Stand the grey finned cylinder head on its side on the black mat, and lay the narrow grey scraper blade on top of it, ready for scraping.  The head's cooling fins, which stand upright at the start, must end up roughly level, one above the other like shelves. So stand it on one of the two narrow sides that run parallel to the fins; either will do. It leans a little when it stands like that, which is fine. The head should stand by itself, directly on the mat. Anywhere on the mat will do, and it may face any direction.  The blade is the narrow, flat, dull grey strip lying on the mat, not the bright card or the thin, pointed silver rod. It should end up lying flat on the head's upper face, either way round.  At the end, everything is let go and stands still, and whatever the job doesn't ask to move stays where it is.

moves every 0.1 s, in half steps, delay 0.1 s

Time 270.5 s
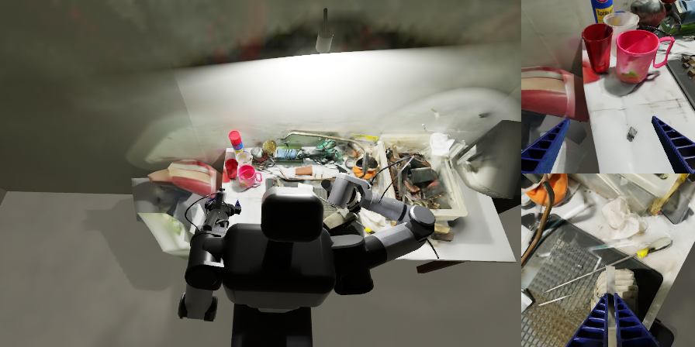C562 R603787363546587519550493414010e628719321 L459807383513556582598503483103e444766260

R489506484504500499491
R490504487
R492504489502500500491
R492506489502502502491e501476506
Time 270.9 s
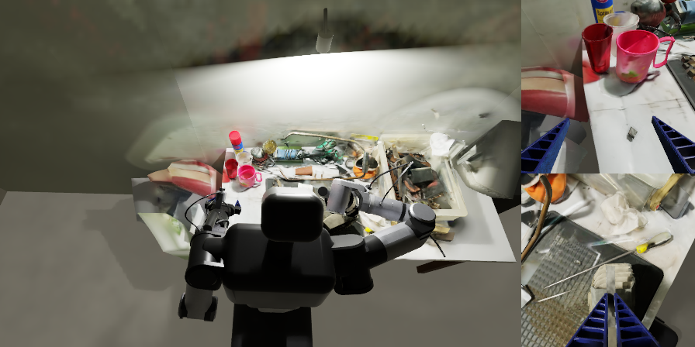C562 R601788360546586521549495413010e629717321 L459807383513556582598503483103e444766260

R494506489e501468508
R497502492504500499491
R494504491
R497502492
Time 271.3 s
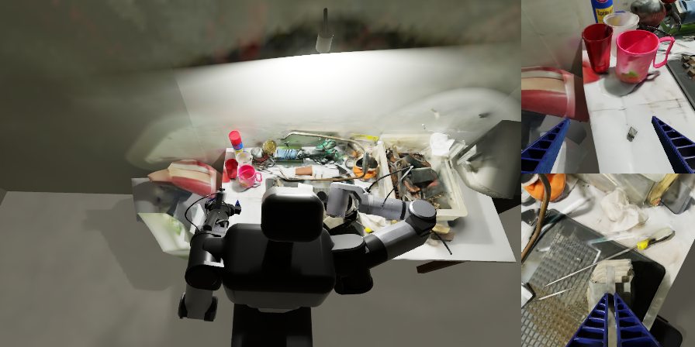C562 R599789358546586523549497413010e629714322 L459807383513556582598503483103e444766260

Re499486506
Re499486506
hold
hold
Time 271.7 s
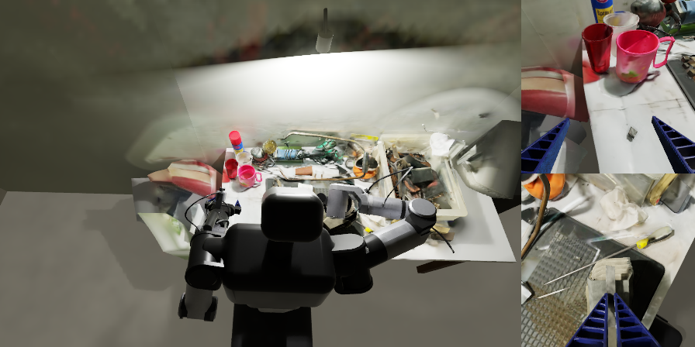C562 R599789358546586523549497413010e628713323 L459807383513556582598503483103e444766260

hold
R502504502
R500510502
R502510502
R500510500e496484511
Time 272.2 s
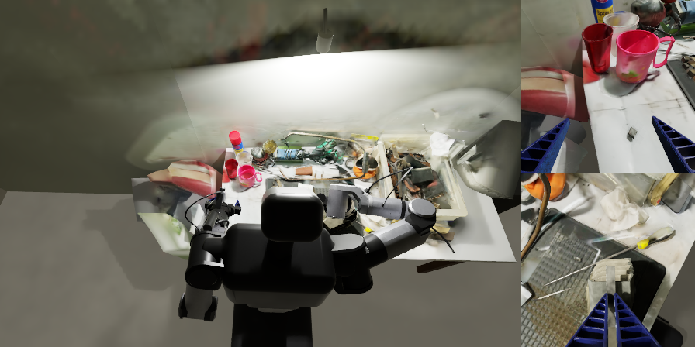C562 R599790358546586523549498413010e628712323 L459807383513556582598503483103e444766260

R500510500e494478513
R504506501
R502506502
R502506502
